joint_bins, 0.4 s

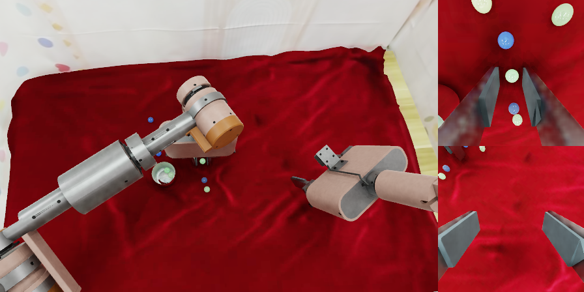R joints 116 -88 -108 -105 19 100 -11, 433 -142 113, 40 30 -87, 61 -79 1, 67. L joints -127 -101 149 -65 -26 94 -59, 498 75 19, 0 -1 -100, 1 -100 1, 23. Camera 258 61 695, 37 -4 -93, -4 -100 2

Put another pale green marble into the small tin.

128 128 128 128 128 128 128 221 129 128 128 131 129 126 129 25
